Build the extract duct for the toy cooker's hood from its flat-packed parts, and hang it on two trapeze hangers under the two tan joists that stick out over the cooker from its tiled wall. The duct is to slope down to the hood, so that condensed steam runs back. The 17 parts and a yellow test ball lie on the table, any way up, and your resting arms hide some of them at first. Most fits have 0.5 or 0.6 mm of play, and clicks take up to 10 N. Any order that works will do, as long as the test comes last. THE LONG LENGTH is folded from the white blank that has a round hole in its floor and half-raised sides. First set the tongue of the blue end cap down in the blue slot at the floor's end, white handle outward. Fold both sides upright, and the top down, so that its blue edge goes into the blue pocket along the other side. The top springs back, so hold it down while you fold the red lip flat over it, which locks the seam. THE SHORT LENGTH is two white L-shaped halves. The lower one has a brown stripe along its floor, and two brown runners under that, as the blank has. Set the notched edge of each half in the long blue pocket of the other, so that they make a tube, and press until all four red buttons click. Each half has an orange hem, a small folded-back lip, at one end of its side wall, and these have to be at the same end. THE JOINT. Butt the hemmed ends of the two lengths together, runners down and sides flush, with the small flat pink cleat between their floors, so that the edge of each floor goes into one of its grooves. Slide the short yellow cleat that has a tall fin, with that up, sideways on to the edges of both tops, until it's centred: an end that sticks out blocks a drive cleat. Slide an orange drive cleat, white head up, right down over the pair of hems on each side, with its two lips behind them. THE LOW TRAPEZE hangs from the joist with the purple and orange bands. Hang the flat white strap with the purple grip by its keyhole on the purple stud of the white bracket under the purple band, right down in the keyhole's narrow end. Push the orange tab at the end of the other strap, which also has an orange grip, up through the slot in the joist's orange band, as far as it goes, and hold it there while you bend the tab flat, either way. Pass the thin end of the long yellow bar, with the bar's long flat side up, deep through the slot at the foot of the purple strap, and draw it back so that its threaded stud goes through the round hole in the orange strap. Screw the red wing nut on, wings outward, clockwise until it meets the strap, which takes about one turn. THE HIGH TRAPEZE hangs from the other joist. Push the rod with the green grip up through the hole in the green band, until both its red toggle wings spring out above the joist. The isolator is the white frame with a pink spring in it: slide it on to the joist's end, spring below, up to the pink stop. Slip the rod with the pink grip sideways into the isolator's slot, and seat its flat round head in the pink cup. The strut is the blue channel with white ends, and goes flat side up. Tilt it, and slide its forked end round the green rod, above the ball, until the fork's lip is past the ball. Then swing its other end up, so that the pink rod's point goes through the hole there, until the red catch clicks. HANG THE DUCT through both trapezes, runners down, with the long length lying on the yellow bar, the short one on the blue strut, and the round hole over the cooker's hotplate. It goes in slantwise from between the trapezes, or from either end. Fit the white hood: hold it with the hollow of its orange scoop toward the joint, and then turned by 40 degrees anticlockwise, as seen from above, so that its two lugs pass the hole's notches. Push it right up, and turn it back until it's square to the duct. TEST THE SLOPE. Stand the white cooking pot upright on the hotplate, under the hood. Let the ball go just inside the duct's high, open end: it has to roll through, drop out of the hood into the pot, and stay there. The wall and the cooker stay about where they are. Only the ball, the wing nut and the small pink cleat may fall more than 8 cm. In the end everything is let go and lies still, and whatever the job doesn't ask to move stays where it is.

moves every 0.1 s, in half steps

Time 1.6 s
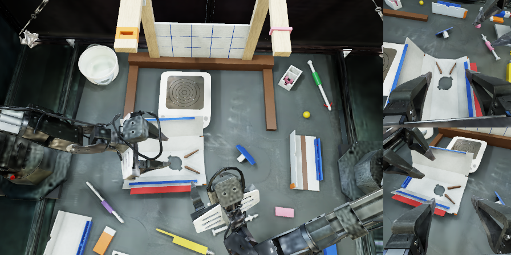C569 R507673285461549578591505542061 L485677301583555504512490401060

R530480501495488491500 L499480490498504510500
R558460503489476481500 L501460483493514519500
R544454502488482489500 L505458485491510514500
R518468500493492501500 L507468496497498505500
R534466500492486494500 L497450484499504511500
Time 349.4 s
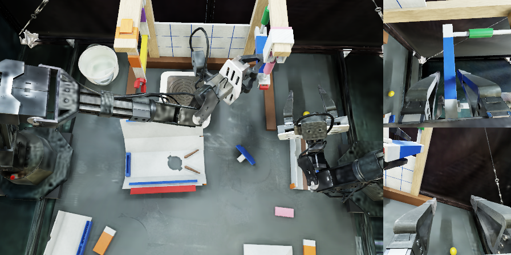C569 R568659335497496600593462502056 L542648349574505567504400502030

R462514429494494487500 L461498465
R456514425492494488491 L459502459
R456512425492496488492 L459504459
R455514427491496489500 L459506465
R451516429490494485492 L467506462497504503500
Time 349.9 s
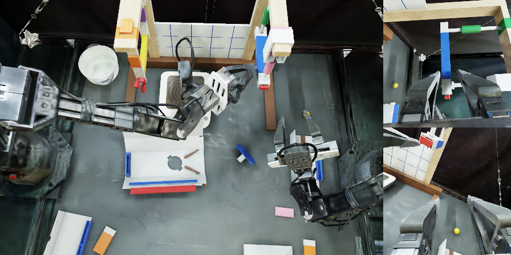C569 R561662321493501600588453507047 L535647342574504567504400502030

R447518430488494484492 L479502460498510504500
R444518432488492484495 L484500461500512506500
R439520439487492482492 L495500454501520510512
R433522441486490481492 L505494448501526513512
R436522447484492482500 L511494448502526514507
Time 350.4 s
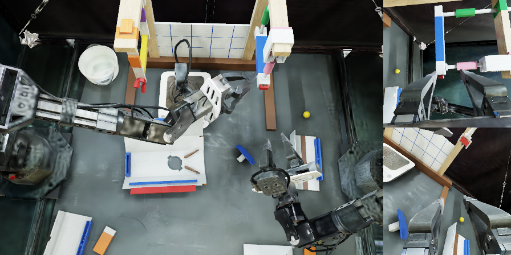C569 R548667307488512599577439516032 L533643332582508557509400501042

R433522447484490479500 L511494445505528515509
R428522448483490478500 L510496438505532515508
R432520453484490482500 L507496444505528515500
R434520454484490482500 L501498441506528516509
R430520450484490482500 L500496436507532515508
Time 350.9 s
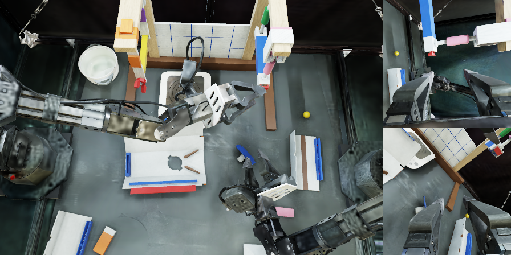C569 R535673298486524596562427527032 L535639320592514538517402494055

R439514455485492486500 L498500443506528513500
R438516456485492486500 L495502446507526515500
R431518451484490482500 L491506441509528516500
R434514454484490482500 L493504443507526515500
R431514454483492483500 L487504440509528513500
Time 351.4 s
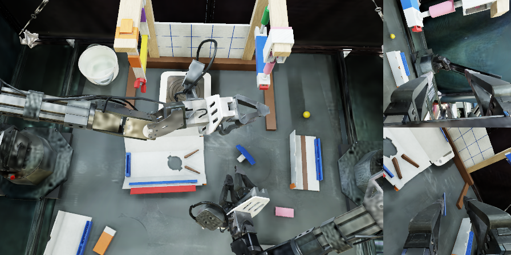C569 R523679289486536592546420538032 L534635308596520519523404484057

R427514452483492483500 L484504442509528513500
R431512454484492485500 L484506442509526513500
R431512457483492483500 L481508445509526513500
R427512455483492483500 L477510440510528515500
R432508458483494486500 L477510446510526515500
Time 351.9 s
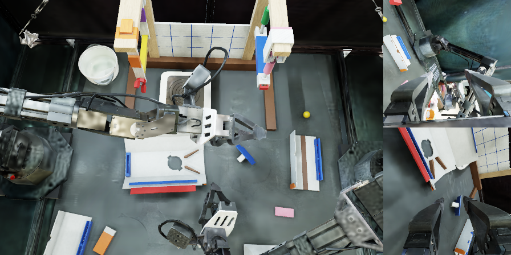C569 R510685279488547587527417549032 L531633296597526501525408471057

R429508461483492486500 L474512446510526515500
R423508463481492482500 L468512445510528515500
R431504470484494485500 L471514448510524515500
R430504492484494485500 L464518446513526518500
R424506507481492482500 L457520442517530520500
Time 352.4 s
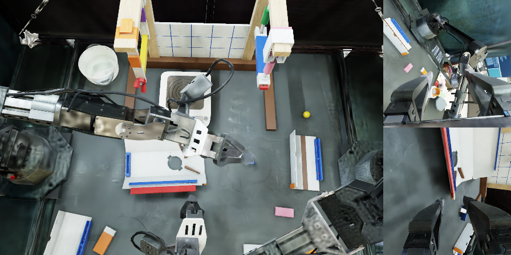C569 R497692274494558581507419558032 L524632284592535484526413458057

R438498511484494490500 L468518457513524515500
R440496526484496490500 L463518458513524515500
R434494534483494486500 L455518454514528517500
R449490526488496492500 L464516462511522512500
R468480518493500504500 L459518462513524515500
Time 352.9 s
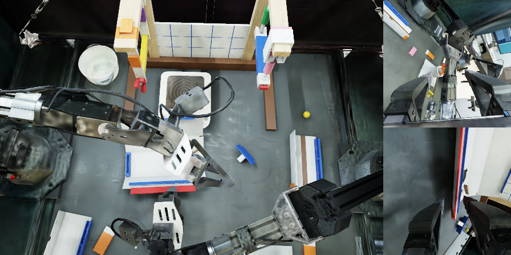C569 R487696280501565576493424565032 L515632275584546471523421443057

R480474501495500510500 L447520461517526517500
R484472490495498510500 L434522457523532520500
R484472490495498510500 L428524460524534522500
R485472492497498508500 L424526468525532523500
R488472492498498507500 L423526472525532523500
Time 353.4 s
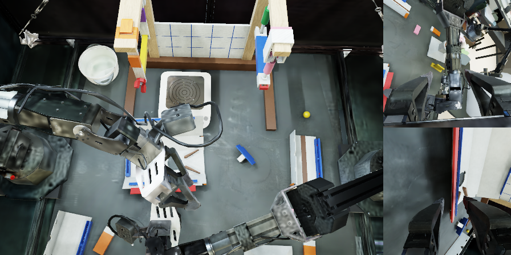C569 R485695280500566575495425566032 L499635268569562462517436425057

R493482492 L422524480525530523500
R495488497 L420524487525528523500
R497488500 L449520494517518517500
R498490501 L449520499519516515500
R498490501 L439522503523520520500
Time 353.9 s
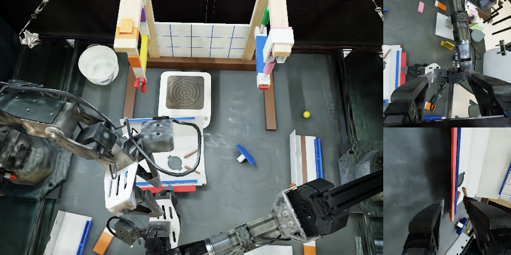C569 R485694280499567575495425566032 L484637267553576463509452413057

R498492501 L452518499517516517500
R498494501 L450518506519514518500
R498494501 L438520514524514522500
R500496500 L448516511519512518500
L449514515519512518500
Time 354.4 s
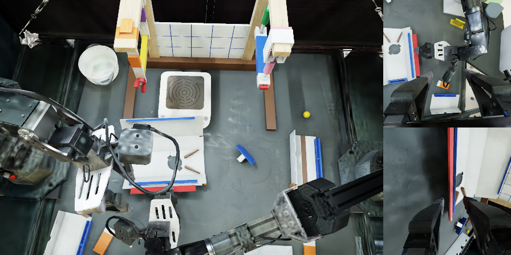C569 R485693280498567575496425567032 L470639269540587471503467406057

L440516523524512522500
L449512521521510518500
L447512522523510520500
L448512529523508520500
L448510529523508520500
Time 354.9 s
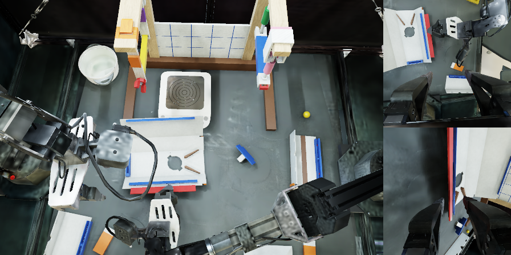C569 R485693280498567575496425567032 L457639276528595484498484401057

L459506525520506517500
L467508520516502515500
L475508517512502514500
L482508513511500512500
L487508509509500511500
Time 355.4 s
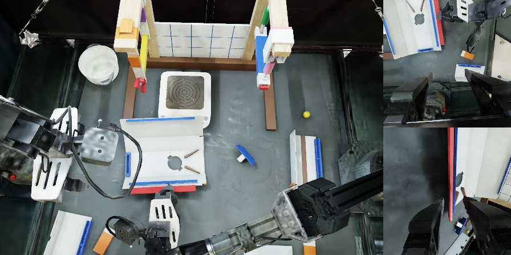C569 R485693280498567575496425566032 L450638281521598493495494400057

L488510505509500511500
L490510504506500510500
L491510505506500510500
L491508505506498510500
L495510504507498508500
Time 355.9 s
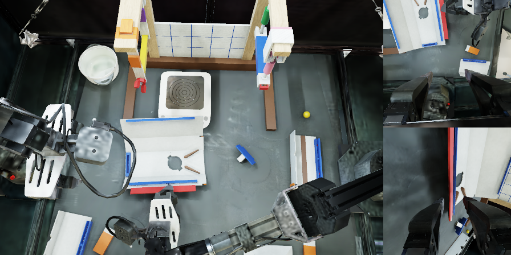C569 R485693280498567575496425566032 L447638283518598498494499400057

L500512500504500507500
L505512496502498506500
L505514496501498507500
L506514495501498507500
L506514495501498507500
L503510495
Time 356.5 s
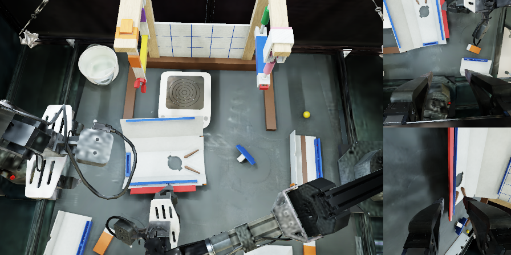C569 R485693280498567575496425566032 L447638283517599499494500400057

L502506496
hold
hold
hold
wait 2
R498506510
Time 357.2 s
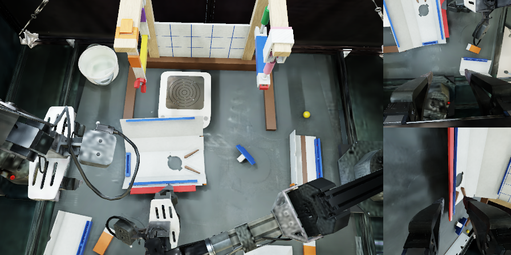C569 R485694280498567575496425566032 L447639283515599499495500400057

R496514522
R496510520
R495508525498500501500
R494508527
R494508524
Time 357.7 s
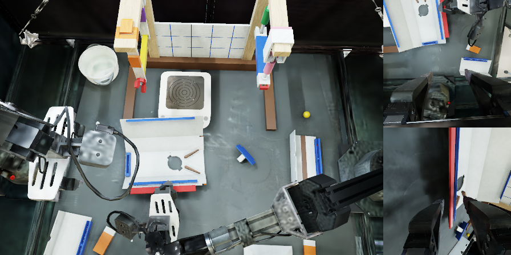C569 R484696283498567574495426567032 L447639283515599499495500400057

R497506518
R498504515
R498506515
R498508515
R497508518
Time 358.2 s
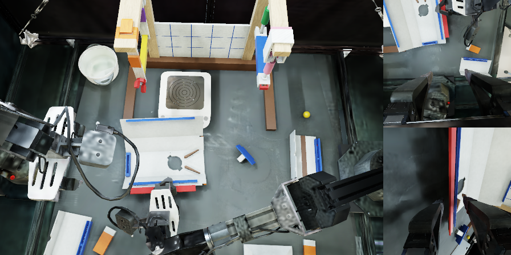C569 R484698286498567574495426567032 L447639283515599499495500400057

R496508517
R498504513
R499502508
R500500506
R500496506
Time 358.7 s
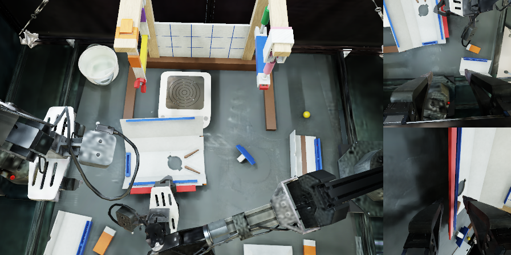C569 R484699287498567574495426567032 L447639283515599499495500400057

R500496506
R498498504
hold
hold
hold
hold
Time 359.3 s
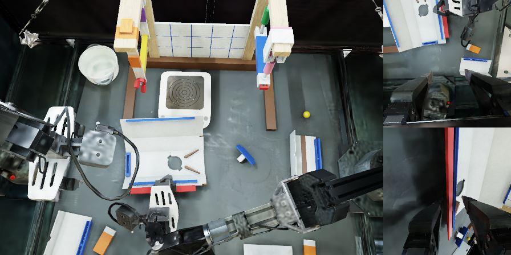C569 R484699288498567574495426567032 L447639283515599499495500400057

R498500501497500500468
R500500500497500500468
R498498501498500501483
R500498500500500500492
R500500500500500500492
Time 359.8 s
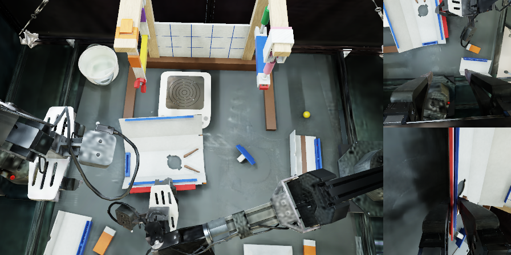C569 R484699288498568574496426567009 L447639283515599499495500400057

R500498500500500500492
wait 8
R502476496
R503454492
R510454465498486501492
R516468439500474503492
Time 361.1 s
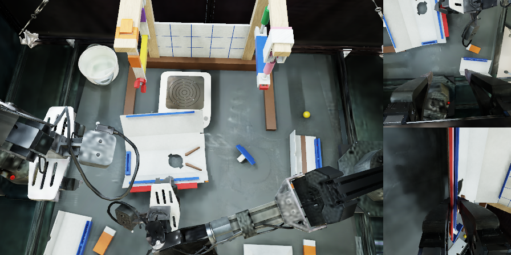C569 R485693287496568574493426567009 L447639283515599499495500400057

R522490415500464503492
R528506404500462500492
R525510420500468500492
R525510431500472500492
R521510442501474502492
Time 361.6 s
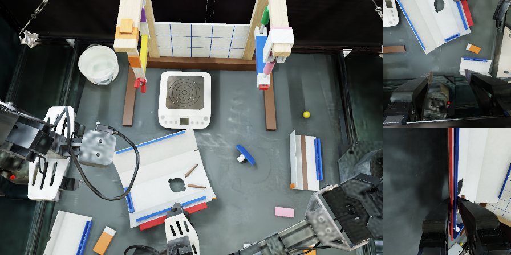C569 R490693270478568570477427564009 L447639283515599499495500400057

R519510446501476502492
R517510453501482502492
R516510460502486499492
R512508468502488499492
R512508471500488500492
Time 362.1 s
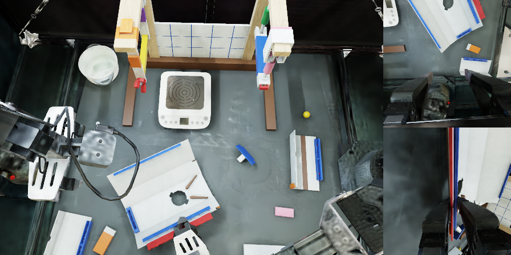C569 R492694262470568567470426561009 L447639283515599499495500400057

R510506478500490500492
R510508478501492502492
R509508477501492502492
R509508477502492499492
R510510478502492499492
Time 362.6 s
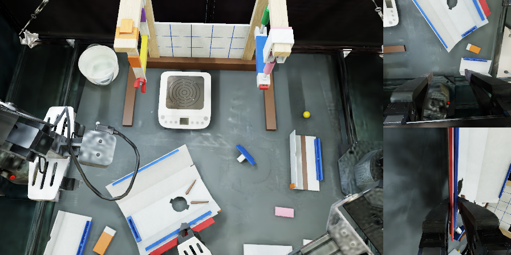C569 R494694258465567565467426559009 L447639283515599499495500400057

R508508485
R506508489
R505506493
R503506495
R503508495
R503506495
R503508495
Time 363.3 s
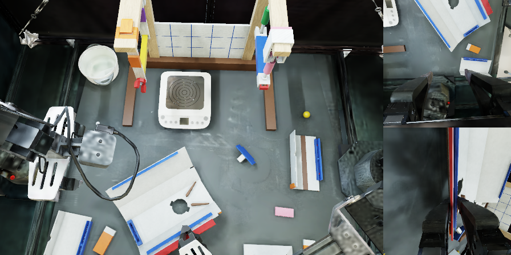C569 R494694257464567565466426558009 L447639283515599499495500400057

R502506496
R502504499
R501506502
hold
R503504503
R501504502
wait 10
R500506500
R500512500
R501518502
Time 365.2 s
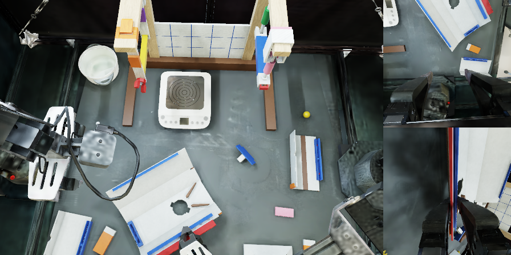C569 R494694256464567565466426558009 L447639283515599499495500400057

R501520502
R501520502
R503522500
R504520502
R501520502
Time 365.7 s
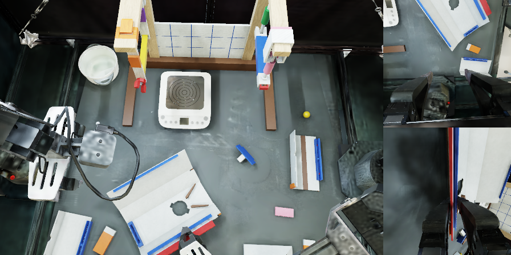C569 R494698256464567565466426558009 L447639283515599499495500400057

R504516505
R504512502
R503510503
R504510505
R504508502
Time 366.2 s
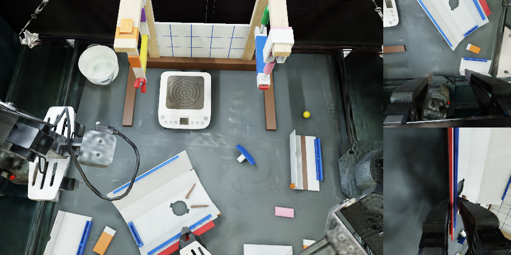C569 R494699256463567565466426558009 L447639283515599499495500400057

R504508502
R504508502
R503504503
hold
hold
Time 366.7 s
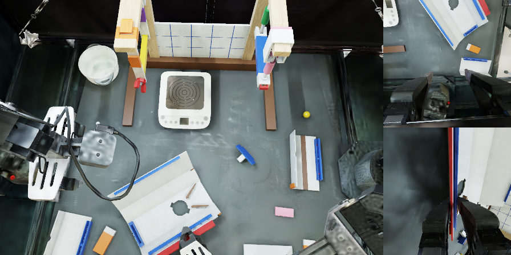C569 R494699256464567565466426557009 L447639283515599499495500400057

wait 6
R502502499500500500514
R502502499500500500514
R500502500500500500511
hold
hold
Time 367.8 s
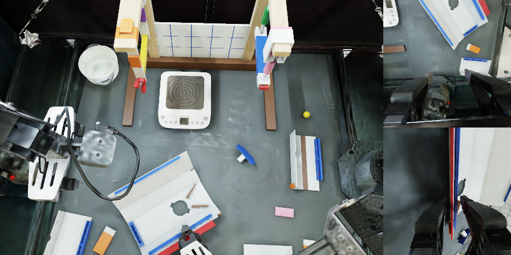C569 R495700256464567565465426557022 L447639283515599499495500400057

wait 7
R506486489 L524518495502494496500
R512474477 L549534489502488490500
R516464467 L562550486505486488500
R512466471 L542536490503490492500
R508458469 L543536492505490490490
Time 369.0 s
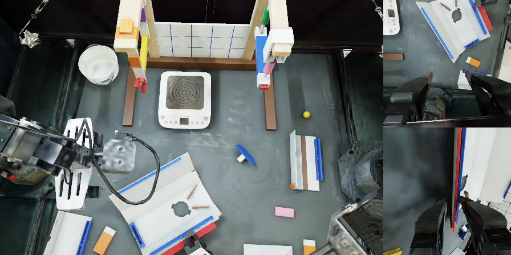C569 R498699253466566567464425556022 L456645280522598502503502400055

R507446465495500504500 L552542489504486489490
R510440462494500505500 L562550486505486488494
R505448466494498505500 L543536492503490492500
R505446466494498505500 L543534492505490490493
R508444469 L552540492504486489493
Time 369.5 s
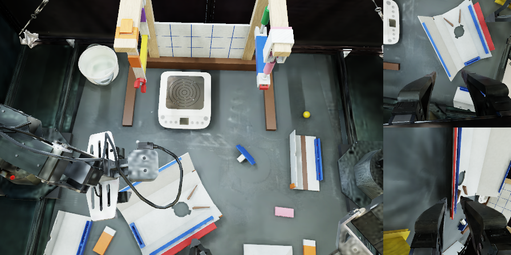C569 R501694248466567566464425556022 L468654278528596507514503401043

R511438464495500504500 L563548487505486488500
R506448471 L543534494505490490500
R517448483491502505506 L546532497505490490493
R526440493485504505506 L552538499505488488493
R537434503483506504500 L565544499505486485500
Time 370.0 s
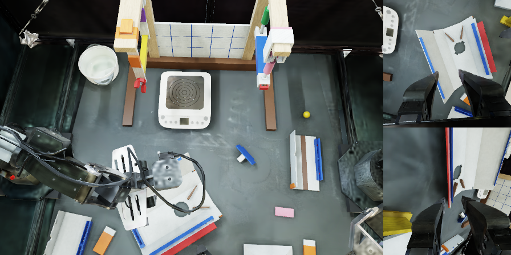C569 R505686244467569564466428560027 L479663276534593514524505403035

R530454501489504502500 L545528500504490489500
R538454510483506502510 L546528507504490489500
R551452519479508500510 L559528513504488486500
R559442528474512501505 L570534516504486483500
R560440535473514502510 L569530525504486483500
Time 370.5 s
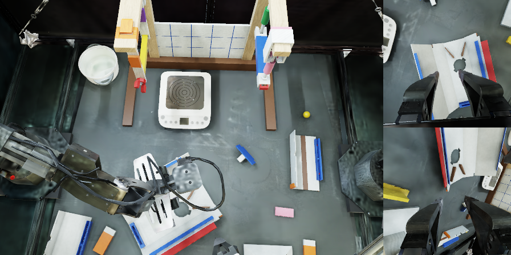C569 R515677247470577557470436571038 L491673278539590520534506406034

R561444540472514501510 L565526529502486485500
R560448538473514500505 L559522528504488486500
R561450537473514500510 L555516529504490486500
R563450536473514500510 L549514529502490487500
R563450536474514501506 L546512532502490487500
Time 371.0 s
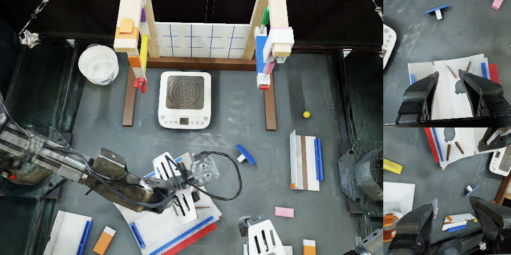C569 R529666255476587544478451585055 L501681283544586526542506410034

R563454536473514500506 L545510530502490487500
R563452536473514500505 L543510529501492489500
R563454536473514500500 L542508527502492490500
R563456536475512498500 L542506527501492489500
R564458534475512498500 L541506526504492489500
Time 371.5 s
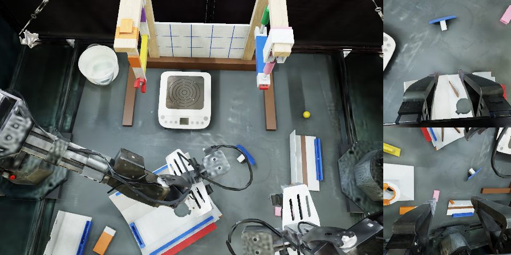C569 R542656263479594528488469594060 L509687288546584530548505413034

R564458534475512498500 L541506526502492487500
R563460533473512497500 L538502525502492490500
R564460531475510495500 L538500525502492490500
R563460533476510497500 L536500527502492490500
R562460531475510498500 L535502525501492489500
